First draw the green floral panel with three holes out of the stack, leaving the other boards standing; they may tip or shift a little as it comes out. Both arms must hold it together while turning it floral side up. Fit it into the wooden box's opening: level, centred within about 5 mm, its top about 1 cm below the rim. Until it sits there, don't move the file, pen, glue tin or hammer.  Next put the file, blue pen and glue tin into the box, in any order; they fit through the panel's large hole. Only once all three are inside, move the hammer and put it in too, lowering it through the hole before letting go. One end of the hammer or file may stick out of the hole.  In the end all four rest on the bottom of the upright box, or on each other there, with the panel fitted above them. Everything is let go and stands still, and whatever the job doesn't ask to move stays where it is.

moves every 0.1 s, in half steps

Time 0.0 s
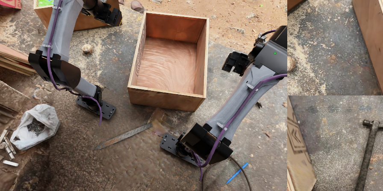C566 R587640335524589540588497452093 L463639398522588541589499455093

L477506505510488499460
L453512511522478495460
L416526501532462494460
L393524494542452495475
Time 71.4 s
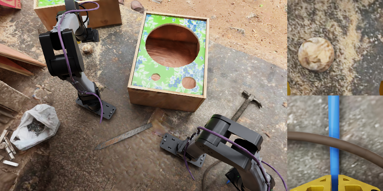C566 R597714251524595519560501420002 L428690411501594535600496508077

R506524494493498498499 L475534455480472498500
R506524494493498498499 L477534453479472498500
R506524494493498498499 L480532456480476498500
R506524494493498498499 L488526462483482499500
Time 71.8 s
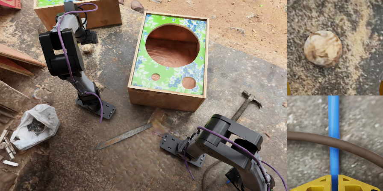C566 R597714251524595519560501420001 L426693408498595531599496516077

R506524494493498498499 L495516470487488498500
R506524494493498498499 L500508481491494499500
R506524494493498498499 L501504489
R506524494493498498499 L501502496
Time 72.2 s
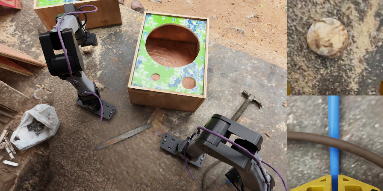C566 R597714251524595519560501420001 L425694406497596527598497521077

R506524494493498498499
R506524494493498498499
R506524494493498498499
R506524494493498498500
R508512498496498499500 L494514521504502501500
R508500504497498499500 L487532538509502501500
R510494499496498499524 L483550545509502501500
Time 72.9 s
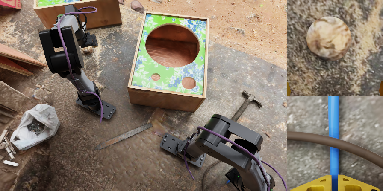C566 R597714251524595519560501420005 L424698406498597524598497522077

R511486496496500501524 L483554552511502503500
R506486492487502511515 L487552552514504504500
R499488484478506522500 L492552553516504503500
R494492487476506529500 L494554542511504503500
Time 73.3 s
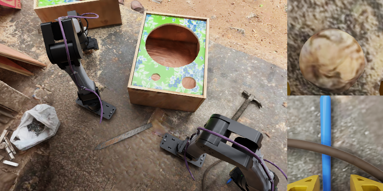C566 R600713250521597513562497421023 L423709409498597523597497522077

R493494490474506531500 L496556533509504501500
R493500492482504522500 L496534528509504501500
R494508494490504514500 L498512526511504501500
R489514493495504510500 L498502526511504501500
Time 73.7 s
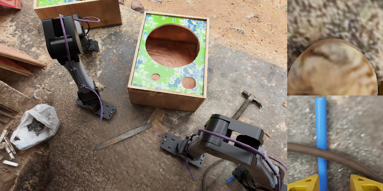C566 R601713250515599506562496422023 L422715411498597523597497522077

R490516495496504508500 L500502519509504501500
R490518495496502508500 L499502517507504502460
R492518496498502507500 L499502517507504502460
R491520497498502507500 L502500514506504500460
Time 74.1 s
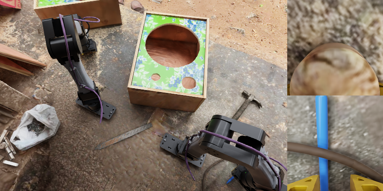C566 R600714250513599507562497422023 L422715411497597524597498522054

R491520497497502505500 L502500514506504498460
R492516496497502505500 L502500512506504498460
R491516497497502505500 L504500511506502498460
R491516497497502505500 L504500511
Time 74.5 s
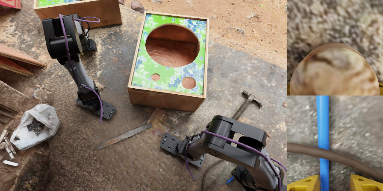C566 R600714250513599507562498422023 L422715412497597524598498521054

R491514499497502505500 L504500511
R491514497497502505500 L504500511
R489512499497502505500 L503500510
R489512499 L503500510
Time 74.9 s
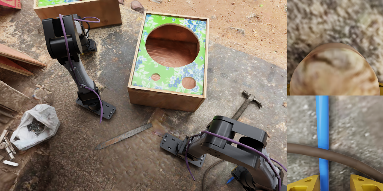C566 R600714250512599506562497421023 L422715412497597525598498521054

R492510501 L503500510
R485496505500502506500 L507478496499500498505
R479484507501502510500 L513454481494498495500
R482470504501502508500 L526428475494496495500
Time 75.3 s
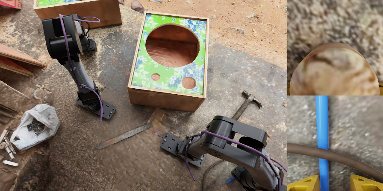C566 R600714250512599506562497421023 L422715412497597525598498521054

R484456501500500506500 L535400472496494495500
R489454497499500503510 L563372480503494497500
R501454491494500495510 L587358483508492498500
R506460492494500495506 L606356477508492498500
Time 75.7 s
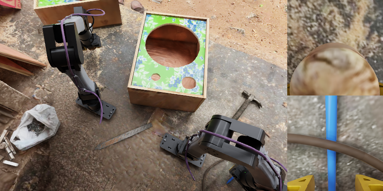C566 R598713250509599507561500421033 L433700410500596526598495519055

R505466494 L607358468506490498500
R505468494 L604362463506488500500
R505470494 L601364462509486501500
R505470494 L602368464511484503500
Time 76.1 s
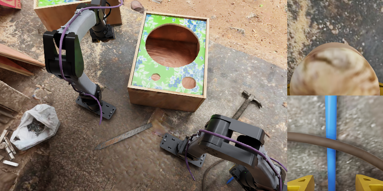C566 R598712250509599506561500421033 L455682408503595531599492515055

R505470494 L602372464516484503500
R505474494 L606380462518484503500
R501484497 L606388462520484504500
R498494501 L610402463520484504500
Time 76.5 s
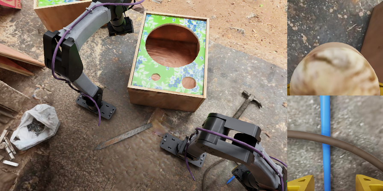C566 R599709249511599505561497421033 L479667404506592540599489511055

L613418466521486506500
L614438464521486508500
L614448464521486508500
L620462462522488504500
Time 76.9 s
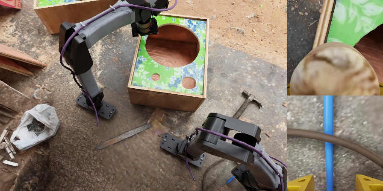C566 R598709250510599505561498421033 L505661398507588546599490506055

L625472463521490502500
L611498461511492494500
L599516462500494487500
L567540473488492483500
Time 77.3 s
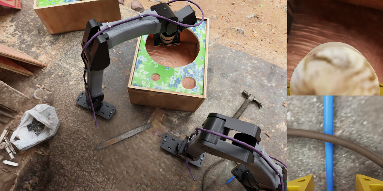C566 R598709250510599505561498421033 L526668390508588546599489502055

L557550480482494476500
L542566487479494481500
L527588487476496491500
L508602498478496503500
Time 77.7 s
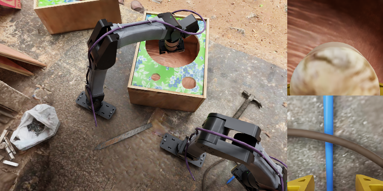C566 R598709250510599505561498421033 L533682388513592536599485505055

L491604505480494510500
L469596508486492517500
L454590508491494524500
L442574504496494526500
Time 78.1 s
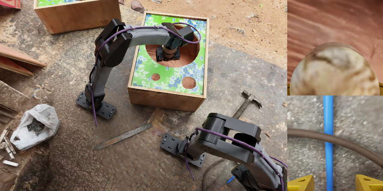C566 R598709250510599505561498421033 L528700388502596528600495509055

L438562503498496526500
L438544503500498525500
L440532502502498525500
L456514506504498520500
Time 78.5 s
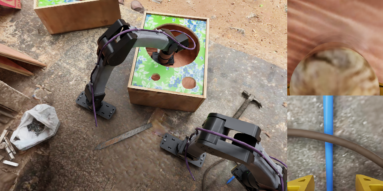C566 R598709250510599505561498421033 L522710387494597524599504510055

L467500508507498515500
L476490510507498510500
L478488509507498510500
L477488507506500511500
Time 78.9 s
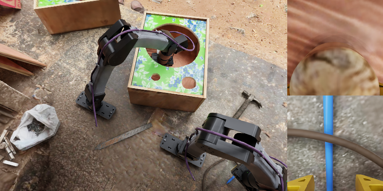C566 R598709250510599505561498421033 L521711387493597525599505510055

L475486508506500511500
L478488505504500511500
L480488502503498510500
L485490498500500506500
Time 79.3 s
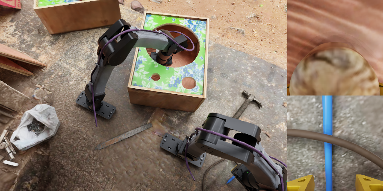C566 R598709250510599505561498421033 L519710388489596527599508510055

L491490497
L497490499
L502490499
L504492501
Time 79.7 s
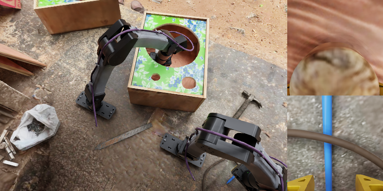C566 R599709250510599505561498421033 L517710388487596526599511510055

L504492501
L507492502
L507492502
L507492502
L507492502
L507492502
L505494503
L504496501
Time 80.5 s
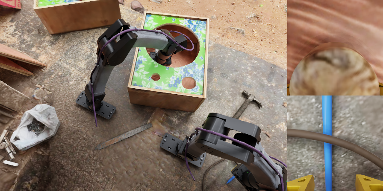C566 R599709250510599505561498421033 L518710388488596526599510510055

L504498501
L504500501
L504500501
L504500501
R494510500 L504498501499500498514
R487520498503502501500 L504498501499500498514
